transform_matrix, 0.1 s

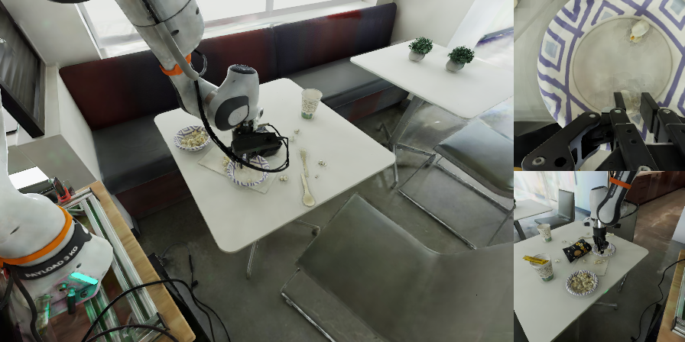R 526 20 33, -2 0 -100, -93 36 2, 22. Camera 176 -430 646, 44 49 -75, 75 -67 1
matrix: -0.363 -0.932 -0.025 0.526 -0.932 0.363 -0.002 0.020 0.010 0.022 -1.000 0.033; gripper: 0.022

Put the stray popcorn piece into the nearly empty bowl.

matrix: -0.346 -0.938 -0.004 0.531 -0.938 0.346 -0.006 0.019 0.007 0.002 -1.000 0.027; gripper: 0.021
